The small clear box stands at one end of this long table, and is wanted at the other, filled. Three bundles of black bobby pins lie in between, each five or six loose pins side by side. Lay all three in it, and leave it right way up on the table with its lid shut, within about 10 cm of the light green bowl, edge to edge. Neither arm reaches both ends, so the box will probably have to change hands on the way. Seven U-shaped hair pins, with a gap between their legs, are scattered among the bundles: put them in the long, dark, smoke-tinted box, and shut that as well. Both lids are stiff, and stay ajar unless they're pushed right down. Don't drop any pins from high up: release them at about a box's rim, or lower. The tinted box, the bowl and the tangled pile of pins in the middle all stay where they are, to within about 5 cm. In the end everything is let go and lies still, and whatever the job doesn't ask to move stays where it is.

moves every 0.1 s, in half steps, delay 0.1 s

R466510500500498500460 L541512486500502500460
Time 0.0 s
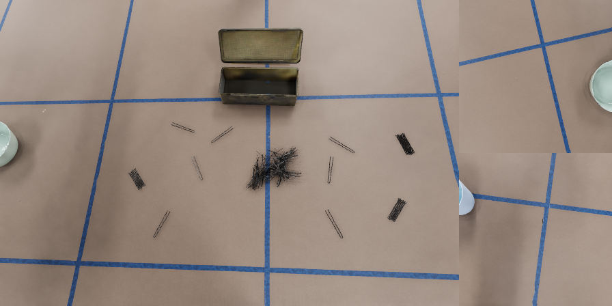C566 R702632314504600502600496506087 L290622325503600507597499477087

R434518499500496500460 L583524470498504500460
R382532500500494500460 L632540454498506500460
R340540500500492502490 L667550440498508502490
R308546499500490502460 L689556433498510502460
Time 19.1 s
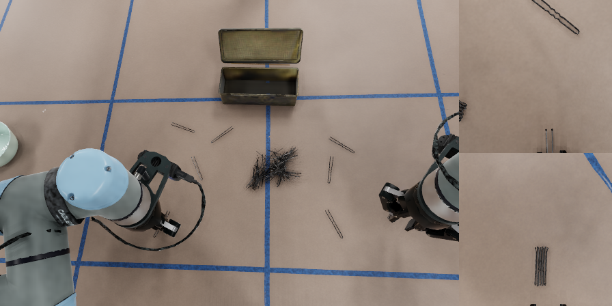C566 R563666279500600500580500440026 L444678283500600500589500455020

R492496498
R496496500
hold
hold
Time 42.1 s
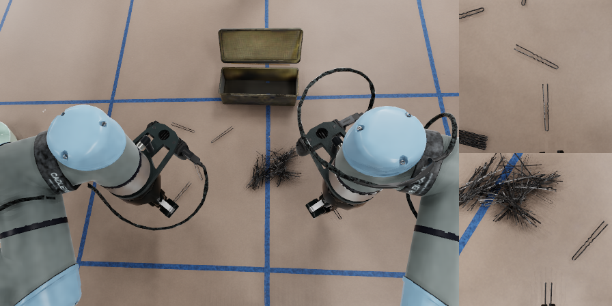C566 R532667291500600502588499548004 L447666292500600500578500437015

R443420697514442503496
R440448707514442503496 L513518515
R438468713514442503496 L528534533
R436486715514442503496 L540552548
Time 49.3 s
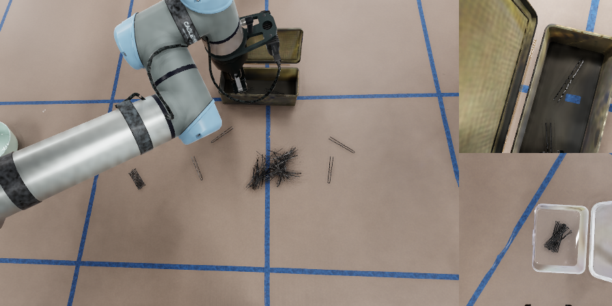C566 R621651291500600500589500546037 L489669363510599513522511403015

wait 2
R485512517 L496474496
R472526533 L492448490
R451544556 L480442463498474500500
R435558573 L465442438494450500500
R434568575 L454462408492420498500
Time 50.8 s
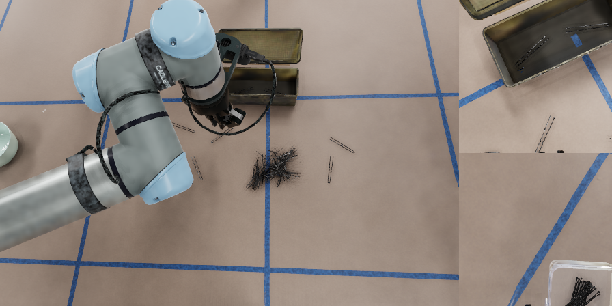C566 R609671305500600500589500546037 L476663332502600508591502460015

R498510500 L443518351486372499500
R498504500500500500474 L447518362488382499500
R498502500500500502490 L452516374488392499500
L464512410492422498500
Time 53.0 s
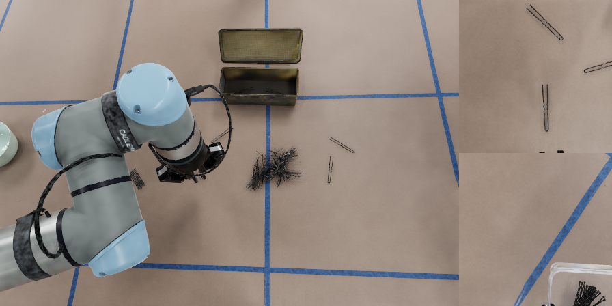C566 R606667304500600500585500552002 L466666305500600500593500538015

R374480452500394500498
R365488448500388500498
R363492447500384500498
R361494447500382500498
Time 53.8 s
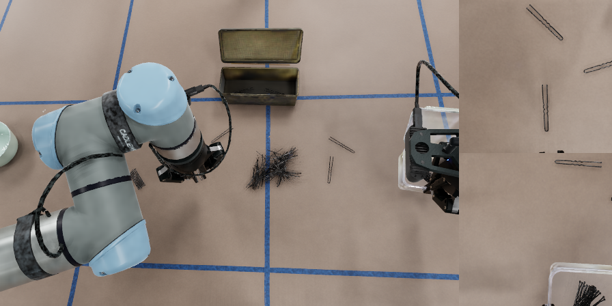C566 R576664293501600500511500599002 L466666305500600500593500538015

R361494445500382502498
R361496445500382502498
R361496447500382502498 L493518518
R361496447500382500498 L484536539
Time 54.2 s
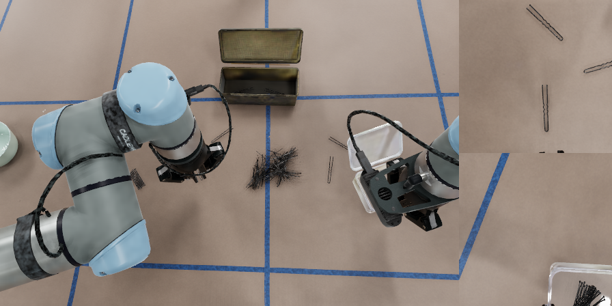C566 R559664286500600500463500593002 L466666305500600500593500538015

R374504452500392500498 L477554555
R386512455500400500498 L473564565
R416534468500428500498 L479560553
R443556477500452500498 L484554539
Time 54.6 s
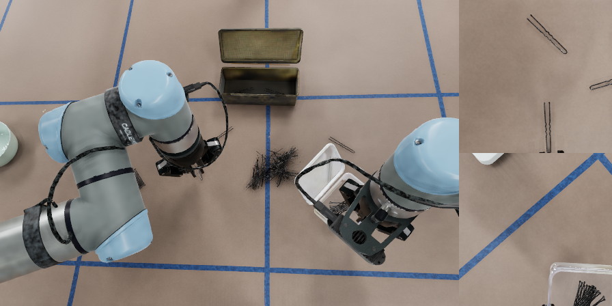C566 R543665280500600500426500567002 L464671311500600500592500538015

R467558488500474500498 L491542522
R484552493500488500498 L497532512
R492536496 L498522506
R496522498 L500514504
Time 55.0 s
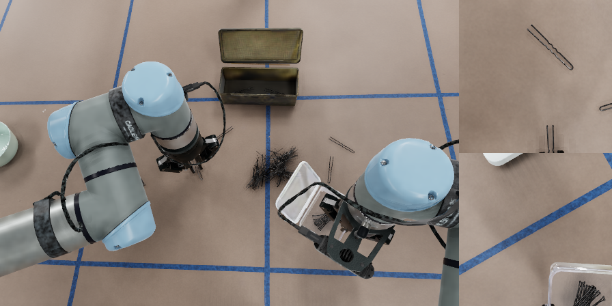C566 R538671278500600500417500555002 L462677314500600500592500538015

R498512500500498500531 L502508502498500500492
R500504500500498500531 L502504500498500500492
R500500500500498500531 L502502500498500500492
R500498500500500500531
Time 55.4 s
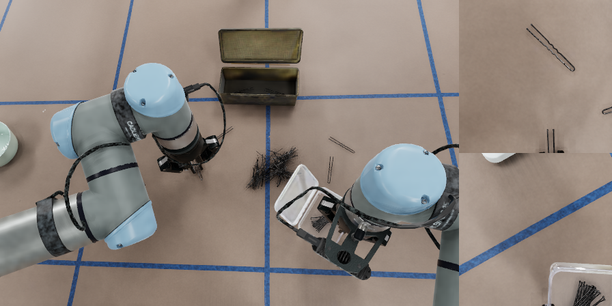C566 R538673278500600500416500555007 L462678314500600500592500538012

R500498500500500500522
R500498500500500500506
hold
hold
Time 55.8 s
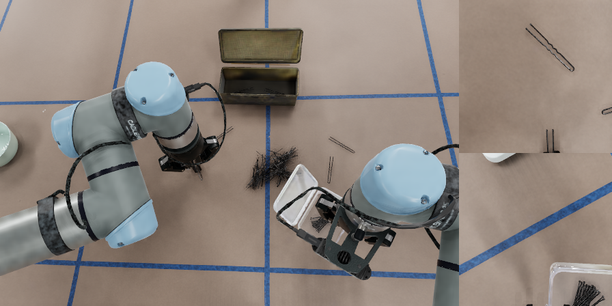C566 R538673278500600500416500554033 L462678315500600499592501538007

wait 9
R500468500
R500434500
R500380492500492500482
R497338482500486500482
R498354534500476500482
R500384590500468500490
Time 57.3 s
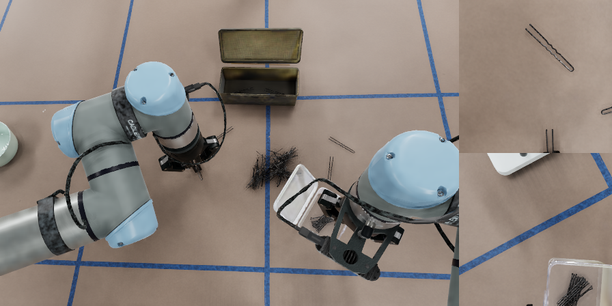C566 R537661277500600500415500552029 L462678315500600499592501538007

R503448644500464500491
R505500682500462500500
R508550700500462500500 L500502500
R508580706500462500500
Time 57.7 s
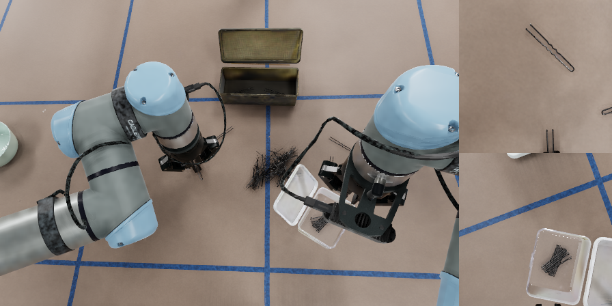C566 R537652291500600500408500540015 L462678315500600499592501538007

R509586688500466500500
R508584668500470500500
R508562620500480500500
R506540578500486500500
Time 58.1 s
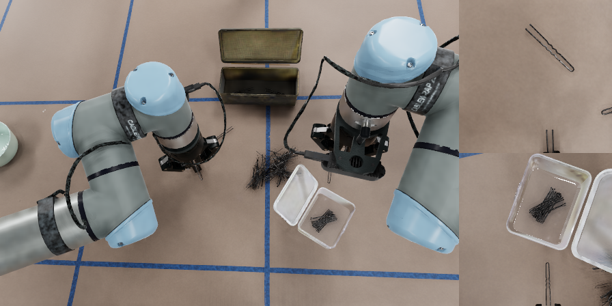C566 R538662314500600500403500526015 L462678315500600499592501538007

R504522544500492500500
R503512522
R501506512
R500504506
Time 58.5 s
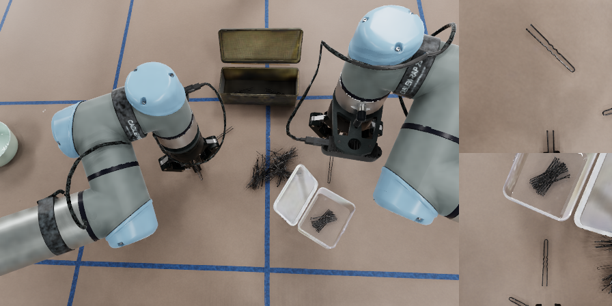C566 R539666321500600500402500522015 L462678315500600499592501538007

hold
hold
hold
hold
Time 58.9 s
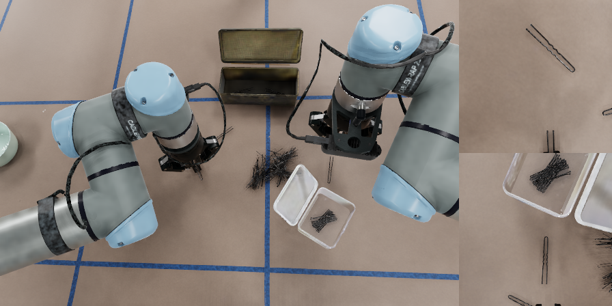C566 R539666321500600500402500521015 L462678315500600499592501538007

hold
L502500498500500500492
L500500500500500500492
L500500500502500500492
hold
L500500500502500500495
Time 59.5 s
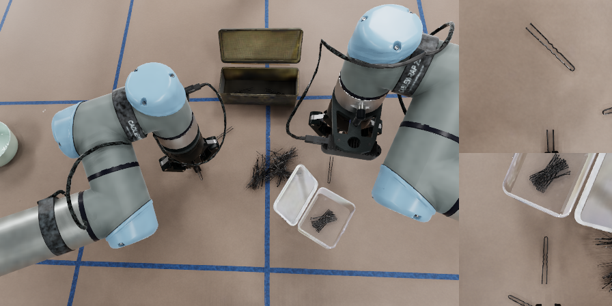C566 R539666321500600500402500521015 L462678314500600499592501538004

L500500500500500500495
L498502500500500500495
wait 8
L502474506500498500495
L505448512500496500495
L524418549504476496495
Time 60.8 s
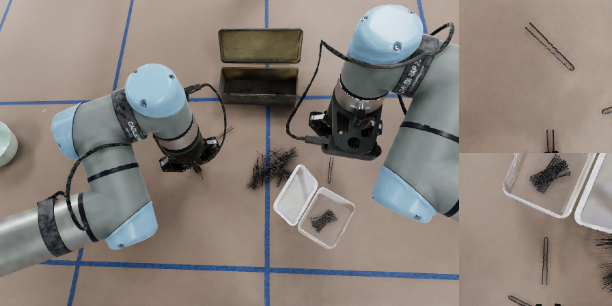C566 R539666321500600500402500521015 L462678314500600500592501538004

L546392584506456490495
R497518480 L570396623509438486495
R492534458 L583406650509426484495
R489552440 L592432670511418483495
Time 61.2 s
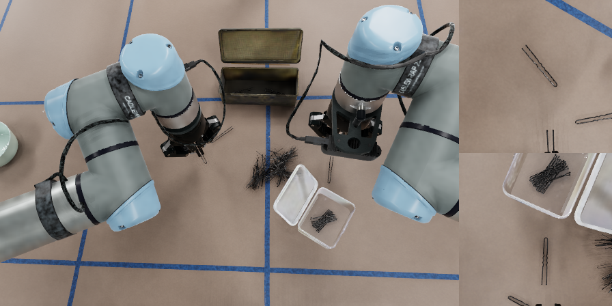C566 R538666321500600500402500521015 L466668322502600502586497551004

R487562429 L599452683511416483495
R487558441 L601466687511416483495
R492552456 L603474689511418483495
R495542474 L588502660509434486495
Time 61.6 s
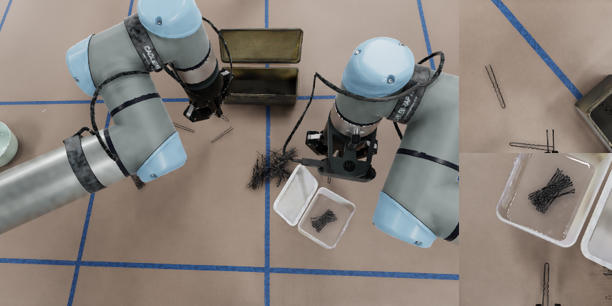C566 R537673313500600500402500521015 L477662343507599508563490577004

R497532486 L572528631507448488495
R500522494 L550544590506466492495
R500516496 L533552558504480494495
R502510498500502500492 L520540533502490498514
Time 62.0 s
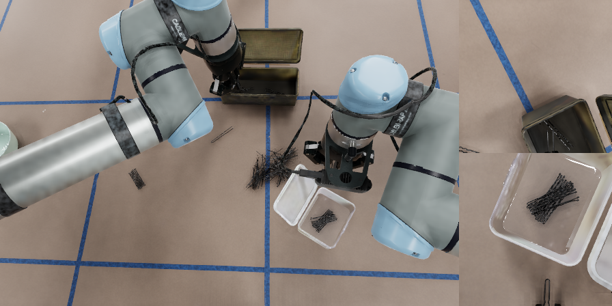C566 R536677311500600500402500521015 L486665359510599513543485589004

R502506500500502500492 L513526519502496498511
R502504500500502500492 L508512508500498500511
L508504504500500500511
L508500500
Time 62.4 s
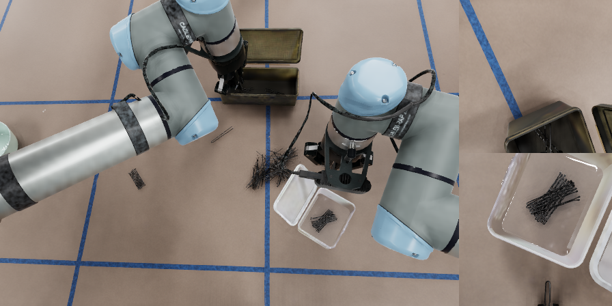C566 R536678311500600500402500522009 L487669363510599513540484590014

L508498500
L506498500
L504498500
hold
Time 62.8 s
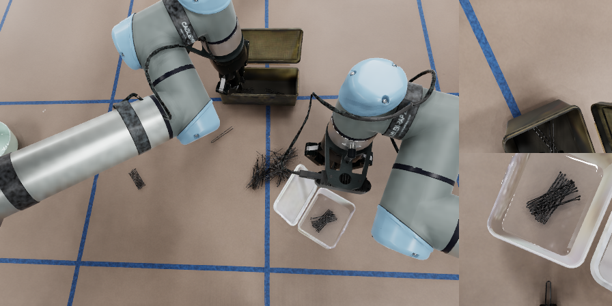C566 R537678311500600500402500522007 L488669363510599513540484590015

hold
hold
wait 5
R498500500500500500493
R500500500500500500493
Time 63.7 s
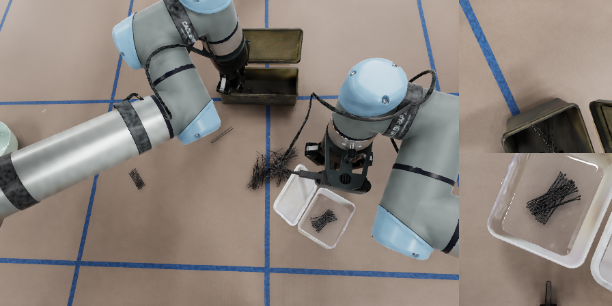C566 R537678311500600500402500522007 L488669363510599513540484590015

R500500500500500500493
hold
hold
hold
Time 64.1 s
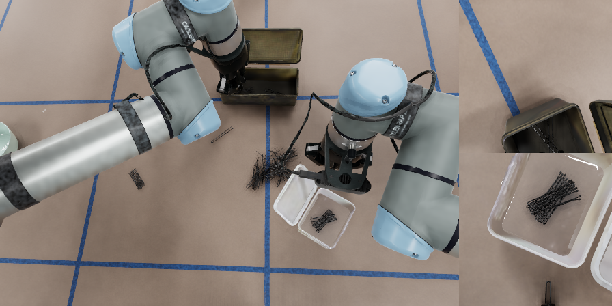C566 R537678311500600500402500522004 L488669363510599513540484590015

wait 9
R498472502500502500497 L496470492
R496446504500504500497 L489438486
R487400523502528504497 L449438446494500504500
R478362541504552508497 L410448410488500509500
R458362578507576512497 L376476378481500513500
R441374609507592514497 L353498355477500517500
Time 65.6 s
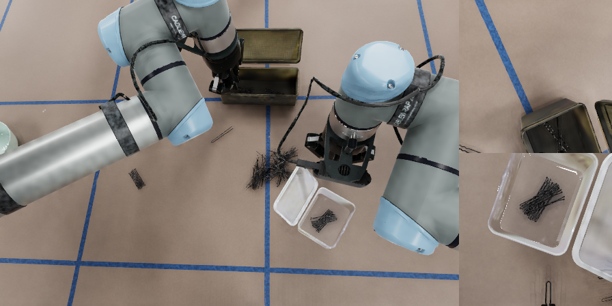C566 R535669313499600500405499531004 L483663358508599511540486591015

R425408642507602516497 L363518364479500517500
R414436664507608518497 L380532376481502515500
R410464679507612518497 L418528412486502511500
R405480685507616518497 L447522442490502506500
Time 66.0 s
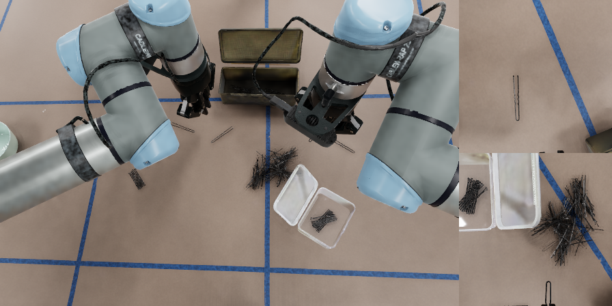C566 R527657328494600505425492566004 L467664342502600503541497591015

R407502683507606518497 L472514467494500502500
R410518679507596516497 L487508483
R427548644507572512497 L496504490
R445572611504550508497 L500502492
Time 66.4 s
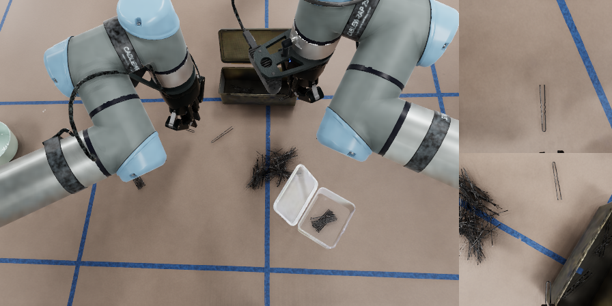C566 R516657349491599511461486591004 L462666337500600500541500591015

R464576574502530506497 L502500494
R476572547502516504497 L502500496
R485552527500508502514
R491534512500504500512
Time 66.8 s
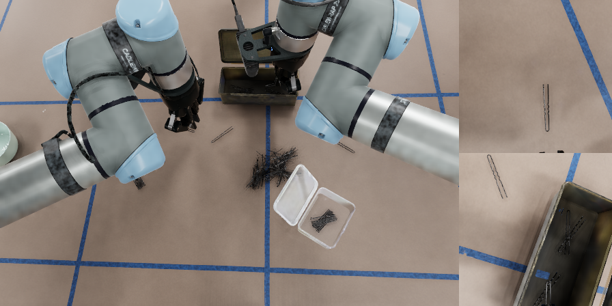C566 R511666360490599514477484596004 L462666336500600500541500591015

R494518504500502500512
R496508502500502500512
R496504500500500500507
hold
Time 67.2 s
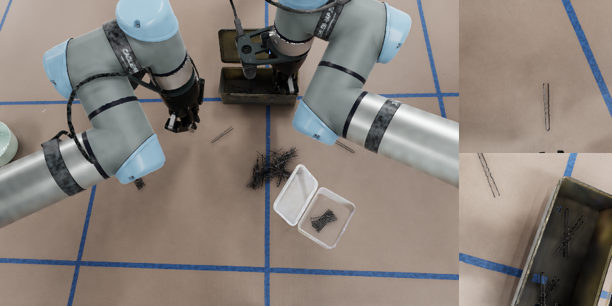C566 R511669361491599514478484596017 L462666336500600499541500591015

hold
hold
hold
hold
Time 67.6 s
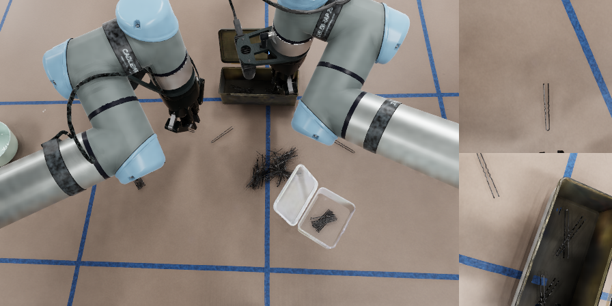C566 R510669361491599514478484596016 L462666336500600500541500591015

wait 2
R504472496 L481518511
R508444490 L461534518
R542440456496522500500 L445552527
R581446426492542498500 L429564531
R613468396488564499500 L441560525
R634490375486578497500 L455554518
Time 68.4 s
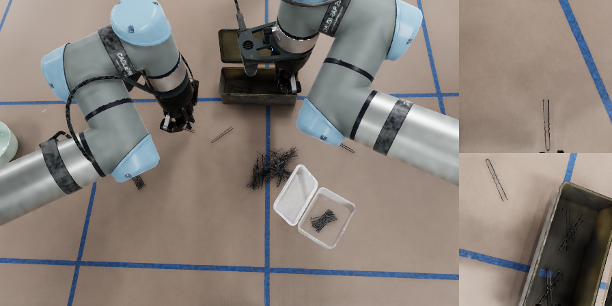C566 R513663357491599513485485598016 L457671339500600500541500591015

R645506361484586497500 L471542511
R651516351482590497500 L482532505
R655520348482592497500 L490524502
R655522346482592497500 L494516500
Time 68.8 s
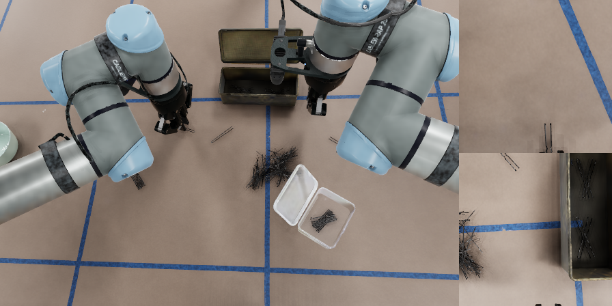C566 R530663341496600509518492598016 L453677341500600500541500591015

R641520361482584497500 L496512498500500502492
R628518374484576497500 L498508498500500502492
R592512409488554499500 L498506496500500500492
R561508441492536498500 L500502498
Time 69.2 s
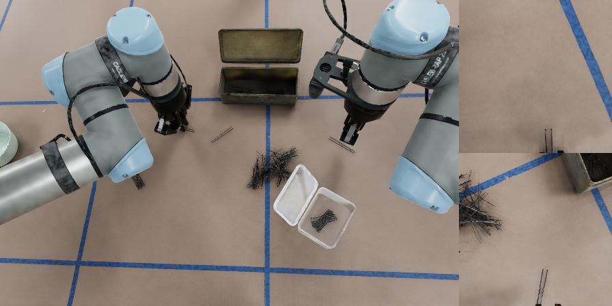C566 R547665325499600503551498586016 L452678341500600500541500591012

R534504466496520498500
R519502483498510498500
R510502492
R506502496
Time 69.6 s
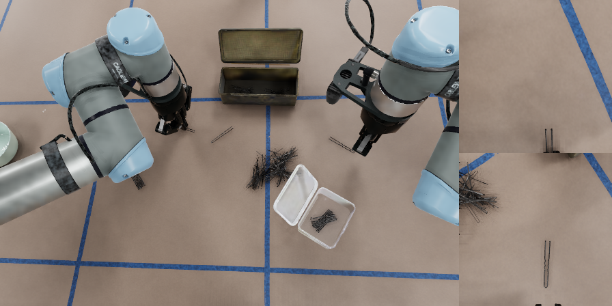C566 R552666319500600500560500580016 L453678341500600500541500591007

R504500498
hold
hold
hold
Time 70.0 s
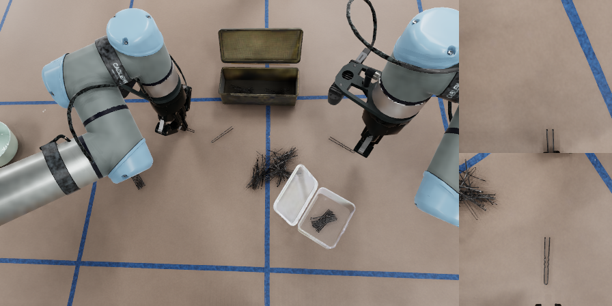C566 R553666319501600500561500579016 L452678341500600500541500591007

hold
hold
L500500500500500500492
L500500500500500500492
L500500500500500502492
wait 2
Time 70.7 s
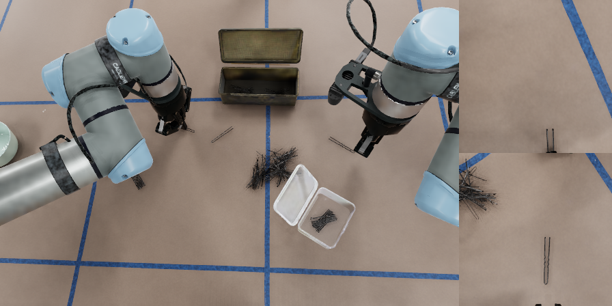C566 R553666319501600500561500579016 L452678341500600500541500591001

hold
hold
hold
hold
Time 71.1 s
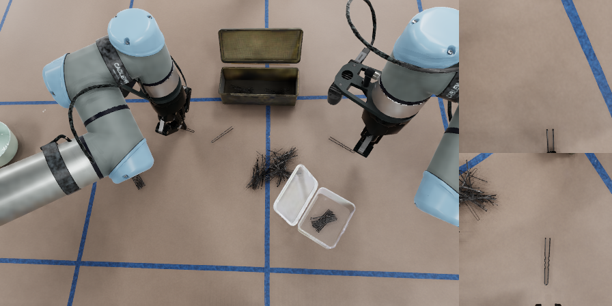C566 R553666319501600500561500579016 L452678341499600500541501591000

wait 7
R483518513 L504482498500500500515
R467536526 L508464496500500500515
R452552536 L529444487500500500515
R440564543 L549430480500500500515
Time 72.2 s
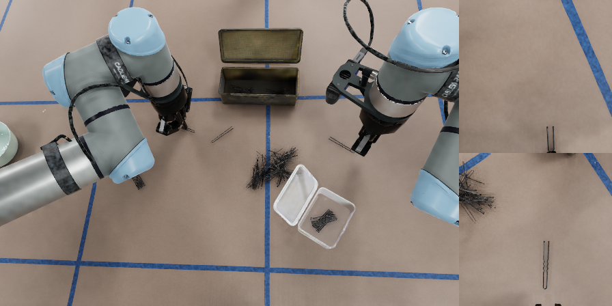C566 R551667320501600500561500579016 L453677340499600500541501591006

R450560534 L557430477
R463554524 L561434477
R477542513 L547452480
R486532507 L531468486
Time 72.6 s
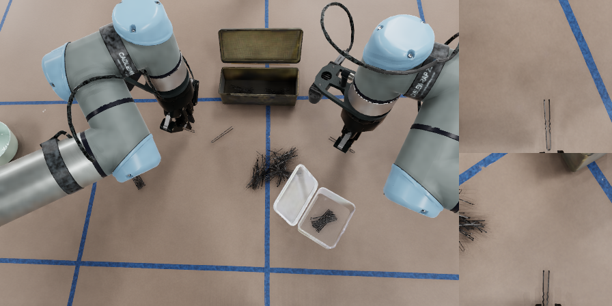C566 R546674325501600500561500579016 L459669338499600500541501591015

R492524502 L518482491
R494516500 L510490496
R496510498500500502492 L506494498
R496506498500500502492 L504496500
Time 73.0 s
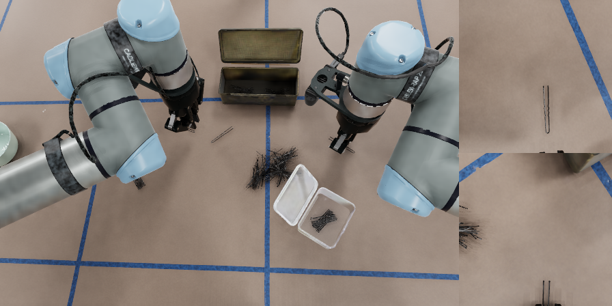C566 R545678326501600500561500579016 L462666337499600500541501591015

R496504496500500502492
R498502496
R500502496
hold
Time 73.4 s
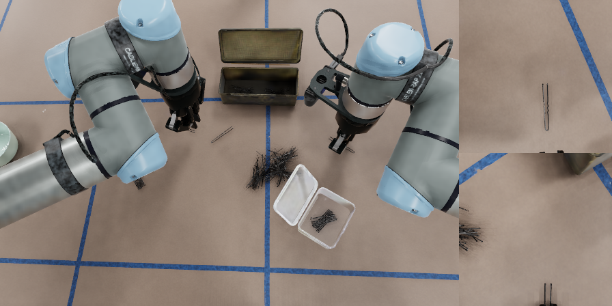C566 R544678326500600500561500579008 L462666337499600500541501591015

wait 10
L478518509
L459536516
L441552525
L431564529
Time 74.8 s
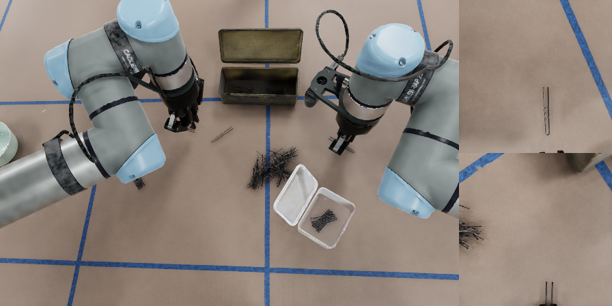C566 R545678325500600500561500579008 L460668337499600500541501591015

L443560525
L459554518
L475542511
L486532507
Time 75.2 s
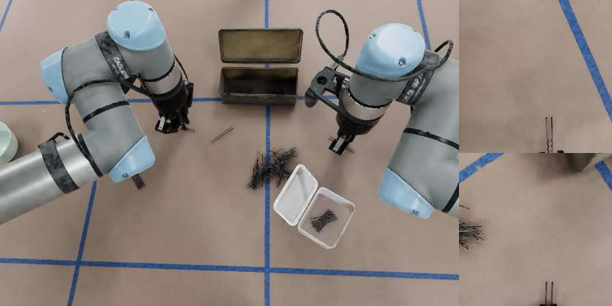C566 R545678325500600500561500579008 L454675340499600500541501591015

R500502500 L492522504
L496516502
L500510500500498500492
L500506498500498500492
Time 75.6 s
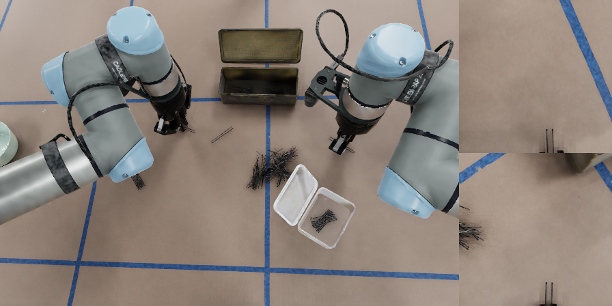C566 R544678325500600500561500579008 L452678341499600500541501591015

L502504498500500498492
hold
hold
hold
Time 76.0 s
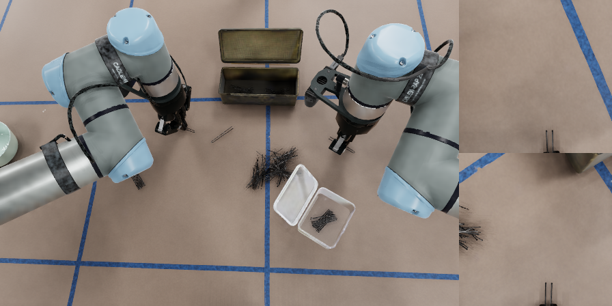C566 R545678325500600500561500579008 L452678341500600500540500591007

hold
hold
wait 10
R500500500500500500493 L500500500500500500493
R500500500500500500493 L500500500500500500493
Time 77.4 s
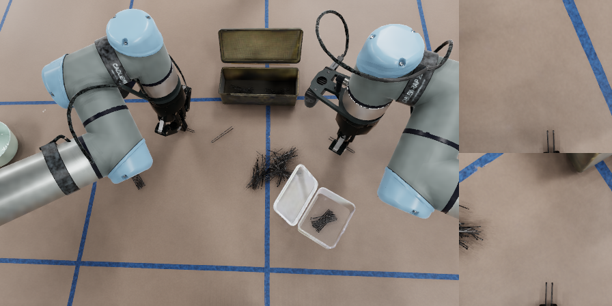C566 R545678325500600500561500579008 L452678341500600500541500591007

R500500500500500500493 L500500500500500500493
hold
L502500500500500500495
L500500500500500500495
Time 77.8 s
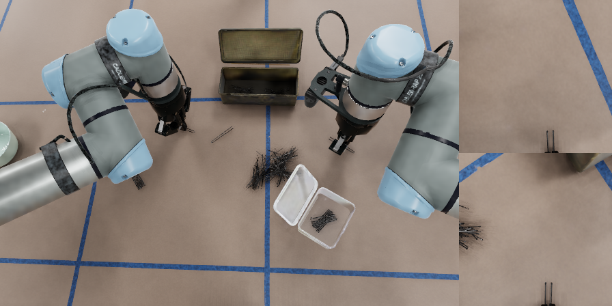C566 R545678325500600500561500579004 L452678341500600500541500591004

L500500500500500500495
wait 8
L502474502
L504448504
L519402513504498498495
L531364523508498494495
L568362543514498491495
L601368561515498489495
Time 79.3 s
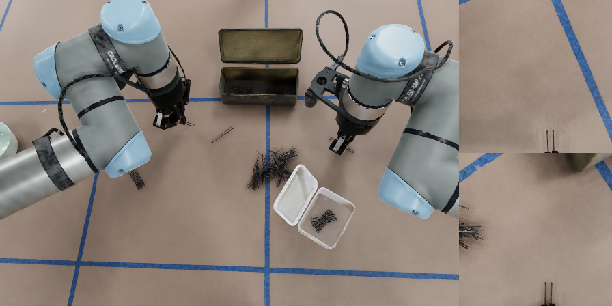C566 R545678325500600500561500579004 L454669342501600501540499592004

L632404580517498487495
L653436595517498487495
L659478600517498487495
L661510600515498487495
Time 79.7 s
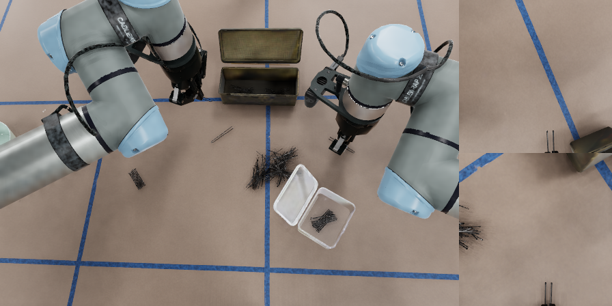C566 R545678325500600500561500579004 L468657350506600507540491591004

L630546584512500491495
L599574563508500494495
L566580541506500496495
L539576526
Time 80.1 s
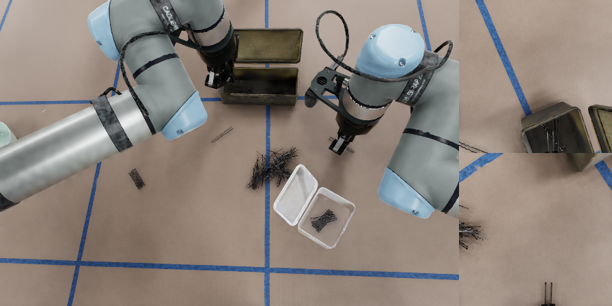C566 R545678325500600500561500579004 L484661361510599513539485591004

L523554513502500498514
L512536505500500500511
L506520502500500500511
L504510500500500500511
